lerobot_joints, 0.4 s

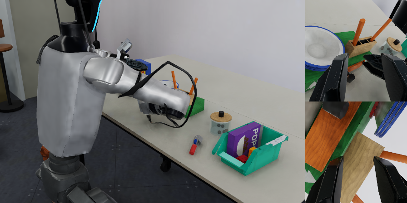R joints -64 -46 88 -22 -51 55 17, 343 -24 68, 86 39 -32, 9 51 86, 30. L joints -27 38 16 -26 -81 63 5, 314 87 160, 69 -69 -22, -54 -69 47, 33. Camera -430 -789 526, 61 68 -40, 75 -67 0
{"right_j1.pos": -63.8, "right_j2.pos": -46.3, "right_j3.pos": 87.9, "right_j4.pos": -22.2, "right_j5.pos": -50.7, "right_j6.pos": 55.0, "right_j7.pos": 17.5, "right_grip.pos": 37, "left_j1.pos": -26.5, "left_j2.pos": 37.9, "left_j3.pos": 16.1, "left_j4.pos": -25.9, "left_j5.pos": -81.3, "left_j6.pos": 63.2, "left_j7.pos": 5.2, "left_grip.pos": 40}

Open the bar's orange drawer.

{"right_j1.pos": -43.4, "right_j2.pos": -44.7, "right_j3.pos": 60.1, "right_j4.pos": -22.3, "right_j5.pos": -16.8, "right_j6.pos": 36.9, "right_j7.pos": -6.3, "right_grip.pos": 37, "left_j1.pos": -26.5, "left_j2.pos": 37.9, "left_j3.pos": 16.1, "left_j4.pos": -25.9, "left_j5.pos": -81.3, "left_j6.pos": 63.2, "left_j7.pos": 5.2, "left_grip.pos": 40}
